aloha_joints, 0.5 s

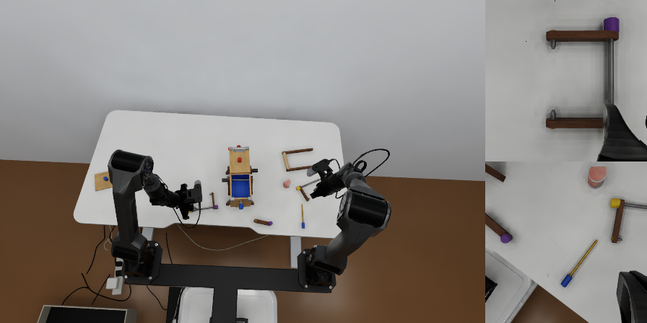R joints -15 94 -42 25 40 -70, 273 -318 191, 14 25 -96, 57 -81 -13, 0. L joints -12 119 -26 62 -26 6, 230 164 66, 6 -38 -92, -98 -19 1, 27. Camera -146 -27 1200, 47 0 -89, 5 -100 2
[-0.205, 2.073, -0.446, 1.086, -0.452, 0.104, 0.27, -0.268, 1.632, -0.733, 0.438, 0.697, -1.228, 0.00]

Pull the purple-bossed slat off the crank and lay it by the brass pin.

[-0.291, 2.297, -0.528, 0.782, -0.540, 0.361, 0.27, -0.268, 1.632, -0.733, 0.438, 0.697, -1.228, 0.00]
